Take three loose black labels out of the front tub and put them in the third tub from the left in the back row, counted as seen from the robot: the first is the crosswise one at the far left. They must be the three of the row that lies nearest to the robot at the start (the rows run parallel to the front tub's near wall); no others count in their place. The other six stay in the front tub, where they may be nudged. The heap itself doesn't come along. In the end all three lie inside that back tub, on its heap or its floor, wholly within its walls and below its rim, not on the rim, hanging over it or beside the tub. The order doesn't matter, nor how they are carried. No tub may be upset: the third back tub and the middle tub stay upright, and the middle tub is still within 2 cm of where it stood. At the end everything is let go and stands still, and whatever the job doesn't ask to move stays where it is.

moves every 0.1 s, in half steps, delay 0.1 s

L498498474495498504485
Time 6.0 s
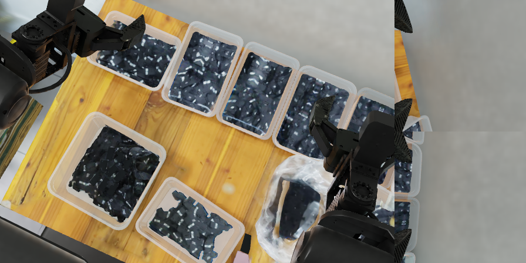C579 R572709306530556577594496466095e519645181 L468713356548558566580502440095e394647243

L495494451489498506485
L498492431486498508473e467490477
L494492426486496508479e461488482
L496492425486498508487
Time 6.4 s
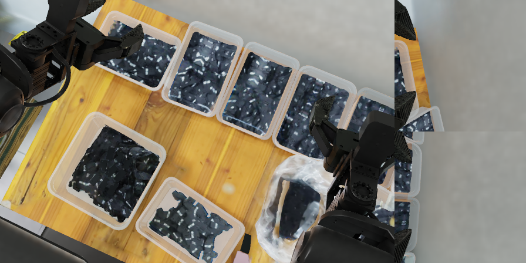C579 R572709306530556577594496466095e519645181 L467712346544565562582501442074e392646240

L496496422486498508481
L498496424486498508485
L496498422483496508488e482492483
L496498425485496506480e480492487
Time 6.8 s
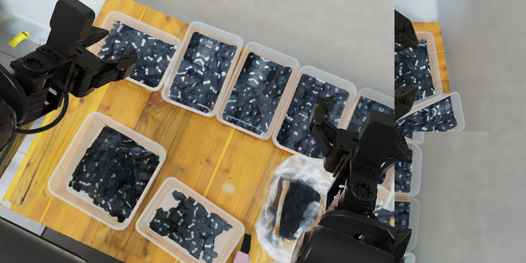C579 R572709306530556577594496466095e519645181 L465712331538574556583500444054e389644234

L491500429487498510484
L493502425484498509488
L498500424485496506481
L496500425486496508484e499494478
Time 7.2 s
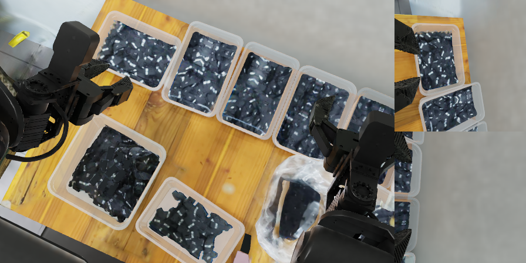C579 R572709306530556577594496466095e519645181 L463712317531581549584500446036e388643230

L495502421483496508488e495494484
L491502429486498508495
L493502428486498508500
L495502424484496509500
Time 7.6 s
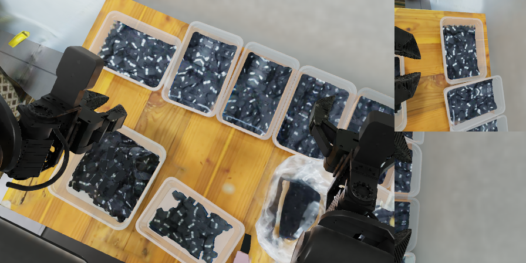C579 R572709306530556577594496466095e519645181 L462712302525588541586499449023e389642224

L496502422483496508500
L496502422483496508500e505492476
L493504425486496508500e500492480
L488510428486498508500
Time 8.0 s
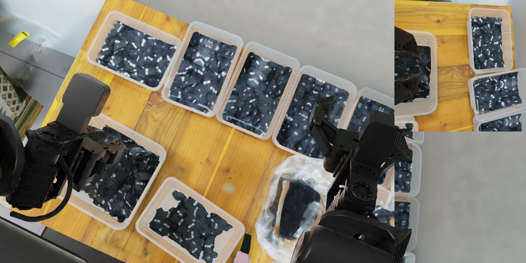C579 R572709306530556577594496466095e519645181 L461713287518593531588499452022e393640218

L494512426485498506500
L497508440489496506500
L494510452492498506500
L497510460494500502500
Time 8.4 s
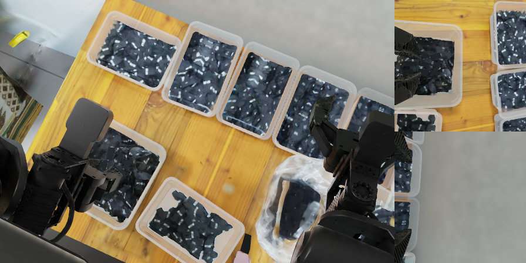C579 R572709306530556577594496466095e519645181 L459715275513596524589500454022e393638213

L499508468
L497506472e458494511
L496506475e456498521
L492508483
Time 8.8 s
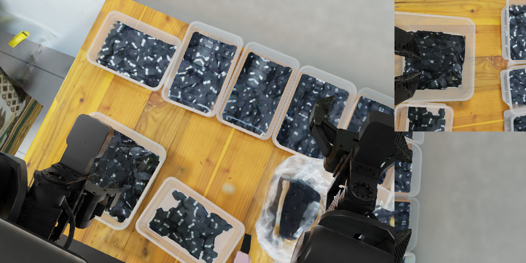C579 R572709306530556577594496466095e519645181 L459716269513597522589499454022e389637212

L500504483
L498504481
L497504482e465498524
L498504487e463502533
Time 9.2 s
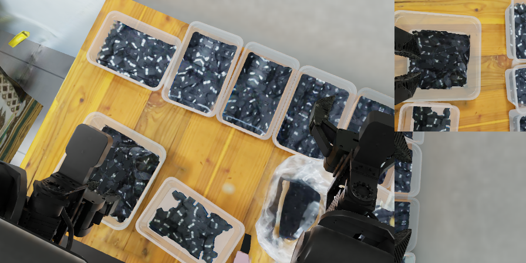C579 R572709306530556577594496466095e519645181 L459716265513597522589499454022e385636214

L496504498
hold
hold
hold
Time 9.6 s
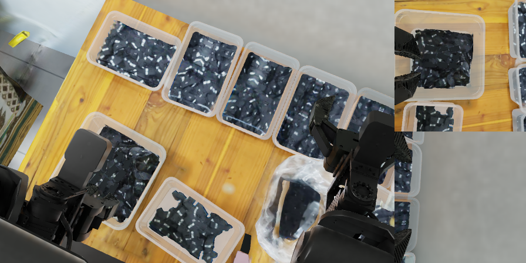C579 R572709306530556577594496466095e519645181 L458717264512597522589499454022e381636218

L502522506
L504544512
L503560518
L504566519501498502500e496516548
L505556516e493514548
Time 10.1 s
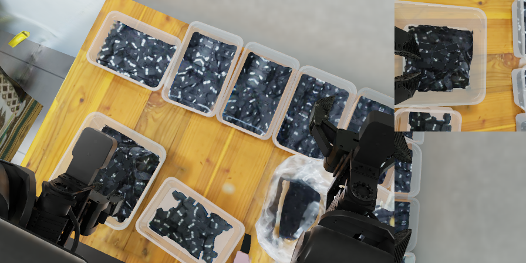C579 R572709306530556577594496466095e519645181 L459726267512597522589499454022e382638221

L502546513
L506528508
L502518506
L502510503
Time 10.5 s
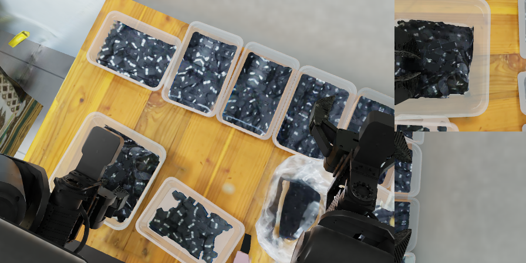C579 R572709306530556577594496466095e519645181 L459734269511597523589500455022e382640228

L501508502e490502523
L501504502499500498495e489502521
L500502503500502500495
L500500500500500500494
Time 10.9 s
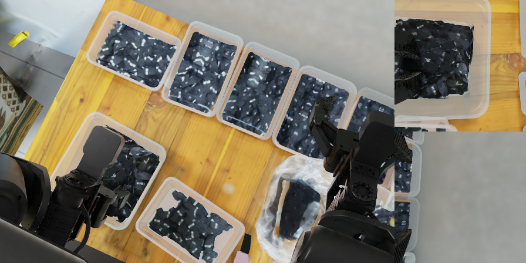C579 R572709306530556577594496466095e519645181 L460735269512597522589500455020e381641230

L500500500500500500494
L500500500500500500494
L500500500500500500494
L500500500500500500495
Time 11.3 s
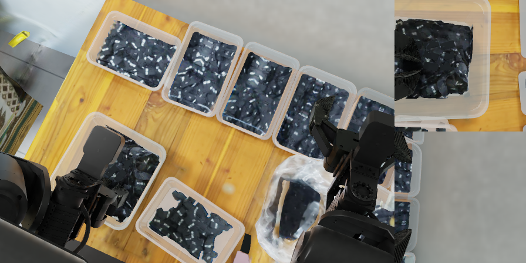C579 R572709306530556577594496466095e519645181 L460735269512597522589499455013e381641230

L500500500500500500495
L500500500500500500495
L500500500500500500495
L500500500500500500495
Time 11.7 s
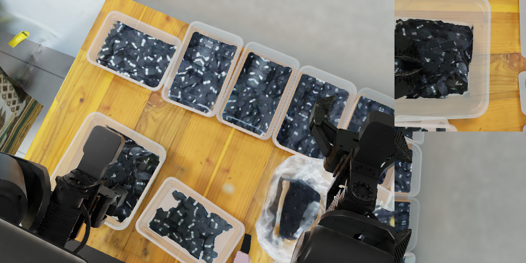C579 R572709306530556577594496466095e519645181 L460735269512597522589499455011e381641230

L500488500500500500507
L501474502
L506444505505504496500
L512424509510508493500
